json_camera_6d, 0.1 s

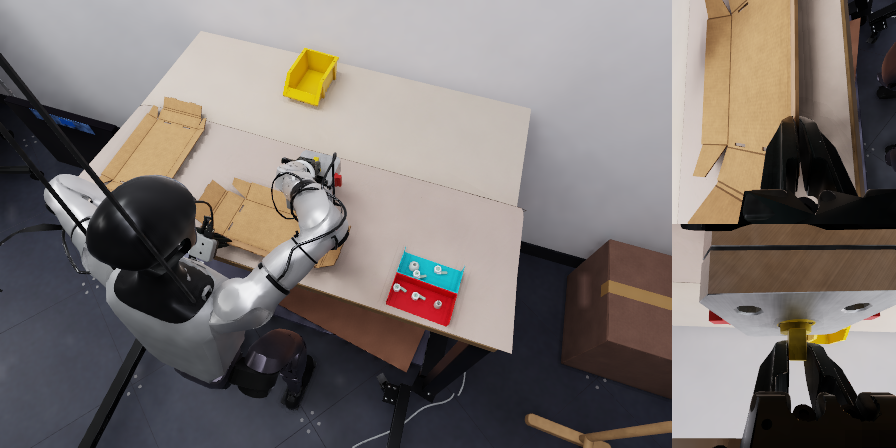R -51 -140 1002, 25 -35 90, -95 -25 16, 12. L -261 43 1022, 72 10 69, -28 95 16, 3. Camera 937, 0 -50 -86
{"right": {"position": [-0.051, -0.140, 1.002], "rotation": [-0.169, 0.902, 0.397, -0.954, -0.250, 0.163], "gripper": 0.012}, "left": {"position": [-0.261, 0.043, 1.022], "rotation": [0.635, 0.307, -0.709, -0.284, 0.946, 0.156], "gripper": 0.003}}

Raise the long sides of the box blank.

{"right": {"position": [-0.064, -0.160, 1.011], "rotation": [-0.187, 0.897, 0.400, -0.951, -0.267, 0.153], "gripper": 0.000}, "left": {"position": [-0.261, 0.043, 1.022], "rotation": [0.635, 0.307, -0.709, -0.284, 0.946, 0.156], "gripper": 0.000}}
